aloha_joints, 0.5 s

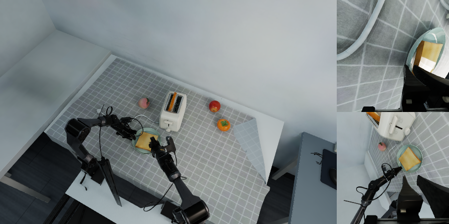R joints 55 70 -51 -4 28 93, 211 -11 206, 43 58 -69, -41 -55 -72, 29. L joints -5 92 -37 -46 37 13, 260 176 29, 13 -44 -89, 24 -86 46, 17. Camera -205 -317 1367, 47 24 -85, 46 -89 0
[-0.087, 1.603, -0.654, -0.811, 0.642, 0.229, 0.17, 0.954, 1.230, -0.897, -0.066, 0.485, 1.618, 0.29]

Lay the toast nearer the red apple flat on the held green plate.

[-0.005, 1.491, -0.687, -0.668, 0.798, 0.125, 0.20, 0.954, 1.230, -0.897, -0.066, 0.485, 1.618, 0.31]
